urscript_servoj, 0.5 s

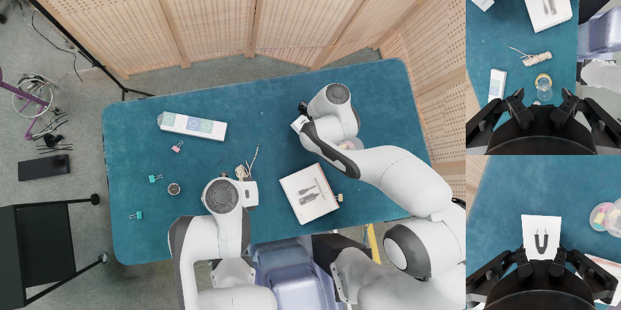R joints 10 28 5 -111 -5 138 25, 608 -96 91, 1 -1 -100, -79 -61 0, 55. L joints 0 -40 0 -154 -1 112 44, 327 251 294, -2 -1 -100, -100 -3 2, 85. Camera 351 231 1181, 12 -1 -99, -6 -100 0
servoj([0.1673, 0.4818, 0.0850, -1.9298, -0.0817, 2.4153, 0.4313]) # right
rq_move(90) # right
servoj([0.0068, -0.6997, -0.0015, -2.6816, -0.0099, 1.9610, 0.7677]) # left
rq_move(0) # left

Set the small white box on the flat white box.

servoj([0.1878, 0.2384, 0.1028, -2.2870, -0.0402, 2.5221, 0.5411]) # right
rq_move(211) # right
